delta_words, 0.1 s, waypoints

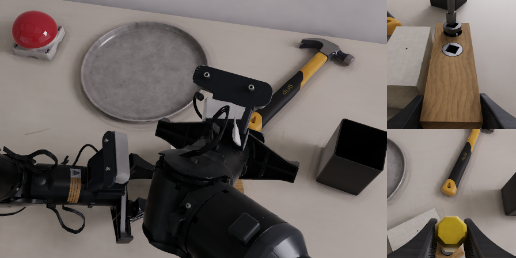R 58 442 252, 28 70 65, 93 -2 -38, 24. L -50 588 233, 87 48 14, 16 -1 -99, 48. Camera 632, 0 86 51, 100 0 0

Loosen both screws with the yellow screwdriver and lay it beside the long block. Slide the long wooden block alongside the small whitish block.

R left 3 down 8 near 1 tipnear 1 tipleft 1 close 24 L right 0 tipaway 0 close 43
